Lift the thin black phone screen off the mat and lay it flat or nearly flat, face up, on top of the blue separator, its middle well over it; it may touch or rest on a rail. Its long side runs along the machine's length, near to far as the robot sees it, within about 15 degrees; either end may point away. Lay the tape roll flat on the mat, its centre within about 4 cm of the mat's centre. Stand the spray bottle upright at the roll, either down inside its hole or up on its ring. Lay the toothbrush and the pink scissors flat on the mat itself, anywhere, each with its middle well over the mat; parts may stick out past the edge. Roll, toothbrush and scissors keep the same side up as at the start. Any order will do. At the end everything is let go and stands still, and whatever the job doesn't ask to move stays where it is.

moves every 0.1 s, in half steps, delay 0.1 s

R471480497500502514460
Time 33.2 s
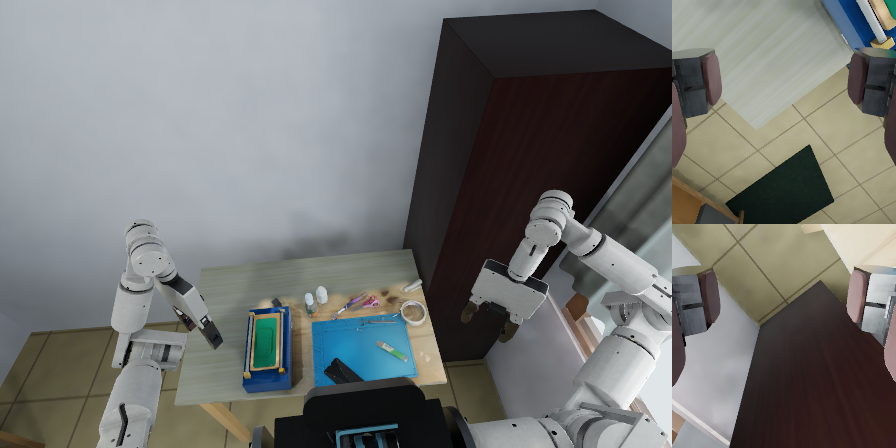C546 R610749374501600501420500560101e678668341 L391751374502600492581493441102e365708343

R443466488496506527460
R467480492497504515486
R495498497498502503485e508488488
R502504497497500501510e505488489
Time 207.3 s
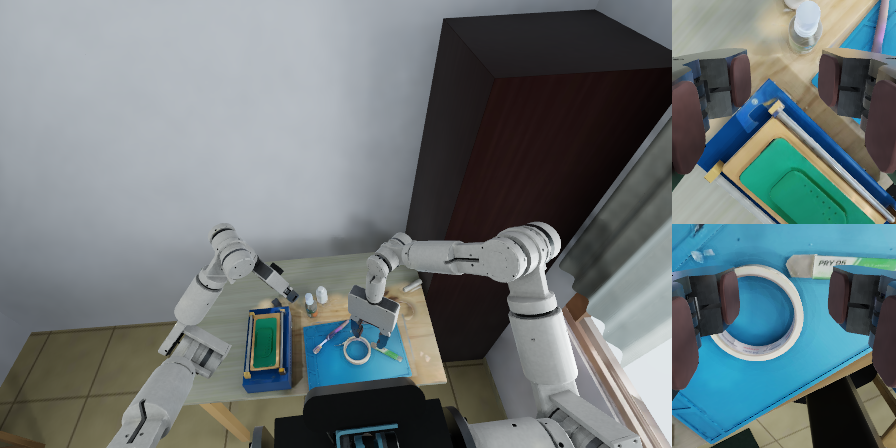C546 R524793386500600501586501449076e580631353 L452759414520596521573500432060e391713351

hold
R500500500500500500506
hold
hold
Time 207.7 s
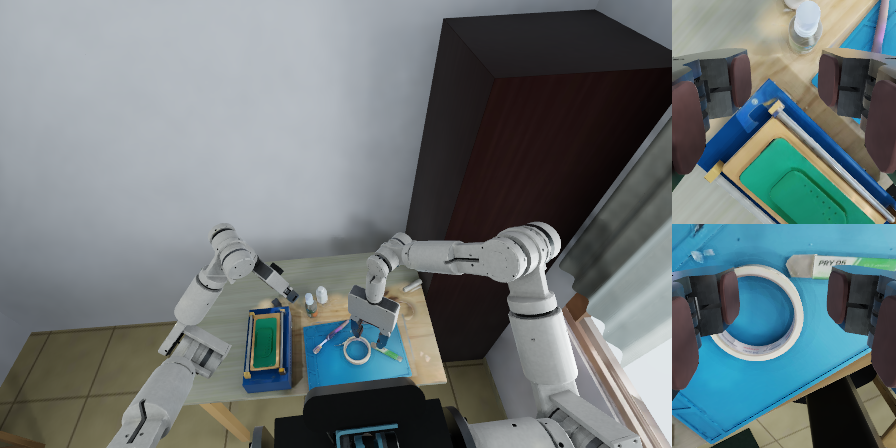C546 R524793386500600501586501449072e580631353 L452759414520596521573500432060e391713351

R500500500500500500509
hold
hold
R500500500500500500506
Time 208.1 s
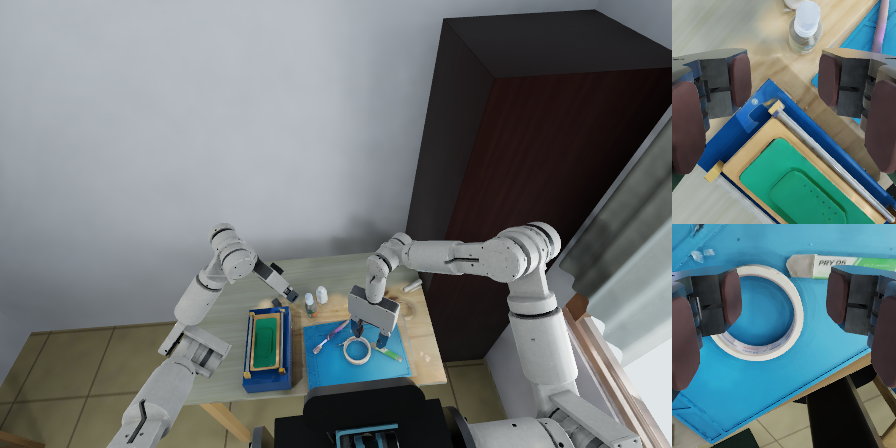C546 R524793386500600501586501449075e580631353 L452759414520596521573500432060e391713351

hold
hold
hold
hold
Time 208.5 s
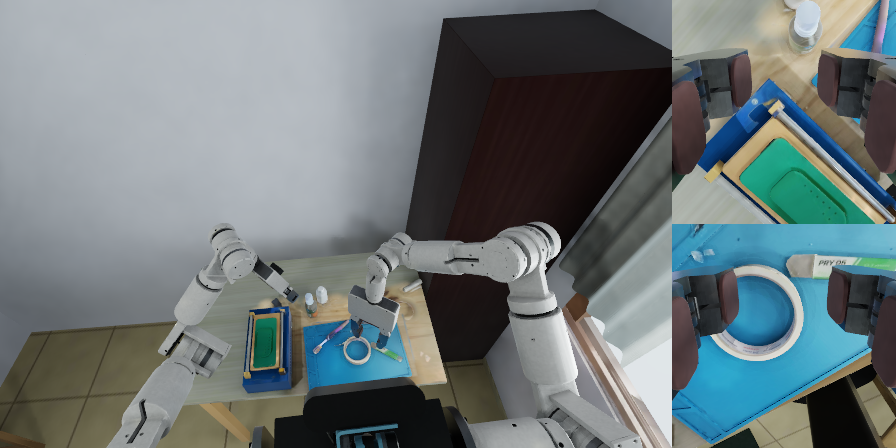C546 R524793386500600501586501449072e580631353 L452759414520596521573500432060e391713351

R500500500500500500507
hold
hold
R500500500500500500509
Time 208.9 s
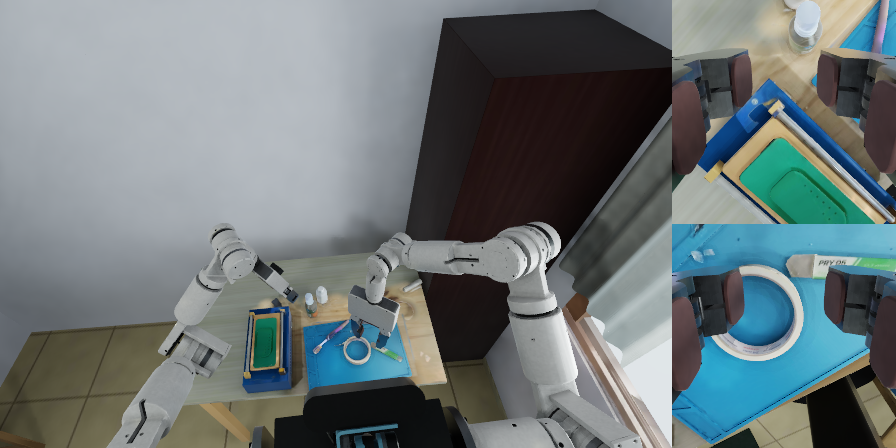C546 R524793386500600501586501449073e580631353 L452759414520596521573500432059e391713351

R500502507500504500500e496506502
R500504529500512500500e494516508
R502506557498522499505e490530518
R507508579498530499500e487542523
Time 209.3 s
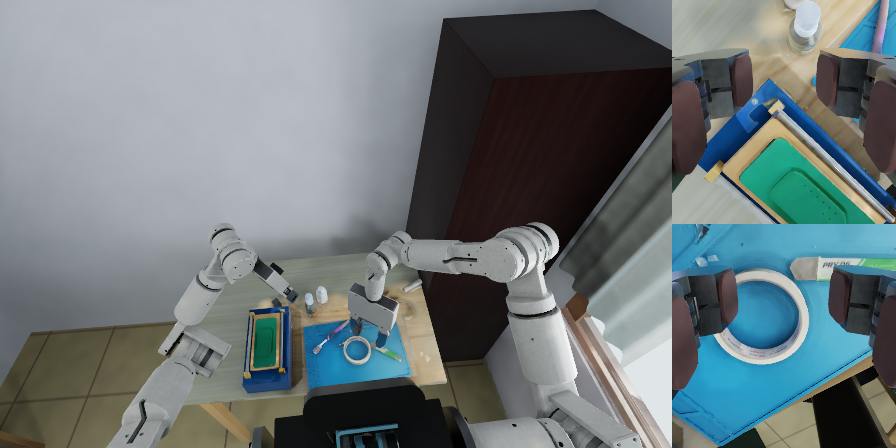C546 R524793391500600500581500442069e579635355 L452759414520596521573500432060e391713351

R508510592499536497506e485552526
R508508602501538498500e484560528
R509508600500538500500e485562526
R512508596500536500509e484564523
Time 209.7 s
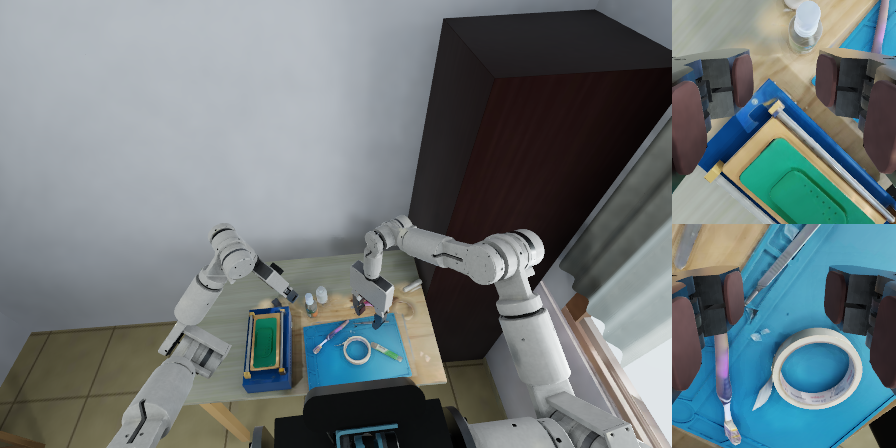C546 R525794409500600499565499424073e577644359 L452759414520596521573500432058e391713351

R510506584502534501500e487564520
R505502571503528499500e490556515
R503500556503522499508e489552512
R501502537502514501500e494536508
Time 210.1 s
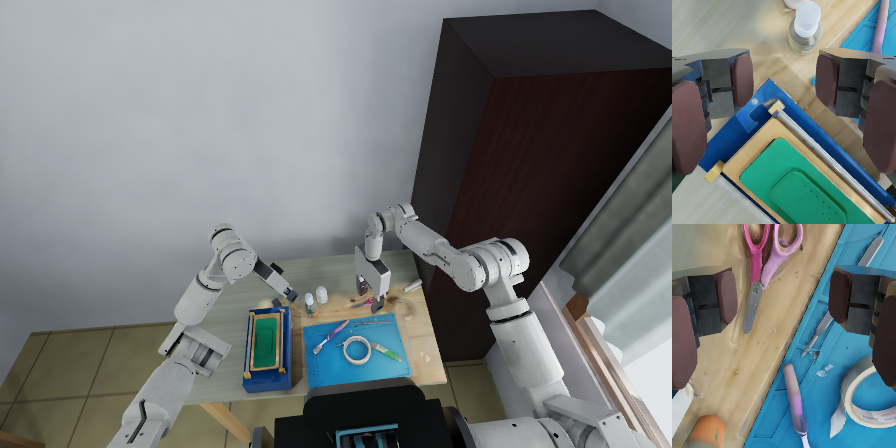C546 R527795426500600500545500411074e574657363 L452759414520596521573500432058e391713351

R500500522502508501500e497520505
R500502507e499508502
R500500500
R500500500500500500507
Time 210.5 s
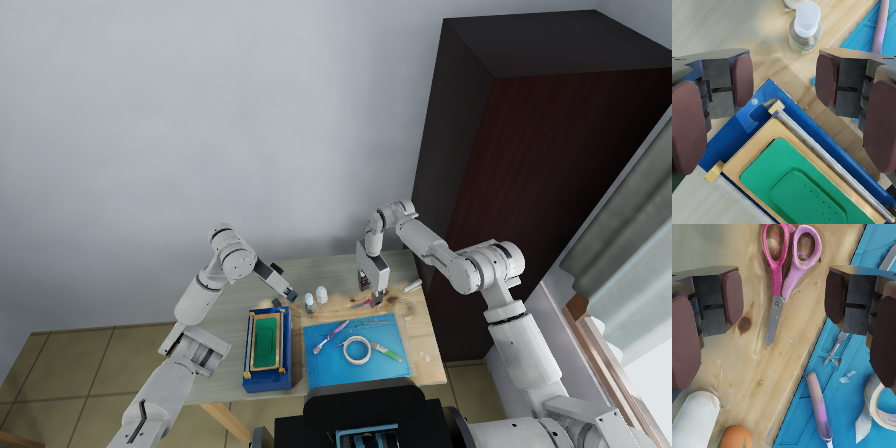C546 R527795430500600501540501408074e573661364 L452759414520596521573500432058e391713351

hold
hold
R500500500500500500508
hold
